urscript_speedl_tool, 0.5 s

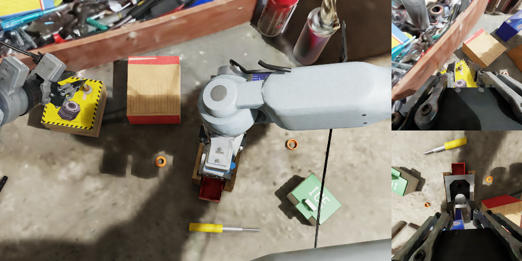R 54 1032 235, 0 100 0, -98 0 22, 25. L -259 1004 385, 40 77 51, 79 -1 -61, 30. Camera 1177, 0 97 26, 100 0 0

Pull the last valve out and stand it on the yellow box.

speedl(in_tool([0.029, 0.003, -0.116, -0.15, 0.00, -0.03]), a=5) # right
rq_move(255) # right
speedl(in_tool([0.001, 0.000, 0.000, 0.00, 0.00, 0.00]), a=5) # left
rq_move(180) # left
